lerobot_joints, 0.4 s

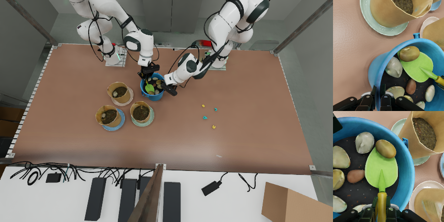R joints 37 -1 19 -138 -31 139 46, 336 -141 184, 35 -11 -93, 50 -82 28, 17. L joints -24 19 -24 -118 -27 150 -1, 406 4 175, -5 -45 -89, -38 -82 44, 10. Camera 875 27 1047, -31 0 -95, -3 100 1
{"right_j1.pos": 36.7, "right_j2.pos": -1.3, "right_j3.pos": 19.2, "right_j4.pos": -138.1, "right_j5.pos": -31.5, "right_j6.pos": 138.6, "right_j7.pos": 45.7, "right_grip.pos": 19, "left_j1.pos": -23.5, "left_j2.pos": 19.3, "left_j3.pos": -24.2, "left_j4.pos": -118.3, "left_j5.pos": -27.3, "left_j6.pos": 149.5, "left_j7.pos": -1.1, "left_grip.pos": 12}

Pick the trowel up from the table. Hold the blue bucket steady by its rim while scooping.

{"right_j1.pos": 36.5, "right_j2.pos": -11.2, "right_j3.pos": 19.4, "right_j4.pos": -148.2, "right_j5.pos": -37.6, "right_j6.pos": 148.4, "right_j7.pos": 55.7, "right_grip.pos": 0, "left_j1.pos": -23.4, "left_j2.pos": 18.8, "left_j3.pos": -24.2, "left_j4.pos": -118.5, "left_j5.pos": -27.3, "left_j6.pos": 148.8, "left_j7.pos": -1.3, "left_grip.pos": 0}
